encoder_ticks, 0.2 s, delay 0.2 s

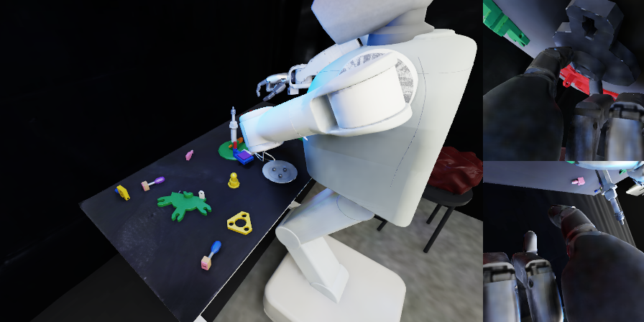R joints 112 -57 -53 87 -56 -29 15, 537 -241 182, 27 58 -77, -96 13 -24, 29, tips -47 -75 201, -45 -113 201, -26 -75 100, -5 -78 93, 13 -85 83. L joints 65 0 -12 51 -76 -19 -15, 481 -188 19, 0 -63 -78, 100 1 -1, 32, tips -44 76 196, -45 119 198, -25 77 99, -4 79 94, 15 84 84. Camera -80 660 622, 51 -60 -62, -77 -64 0
3327,1401,1446,3040,1412,1721,2222,29,-47,-75,201,-45,-113,201,-26,-75,100,-5,-78,93,13,-85,83,2786,2048,1914,2629,1187,1831,1882,32,-44,76,196,-45,119,198,-25,77,99,-4,79,94,15,84,84

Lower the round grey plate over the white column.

3327,1401,1446,3040,1412,1721,2222,31,-47,-75,201,-45,-112,201,-26,-76,100,-5,-78,93,13,-85,83,2786,2048,1915,2629,1187,1834,1881,41,-46,73,197,-45,119,198,-25,77,99,-4,79,94,15,84,84
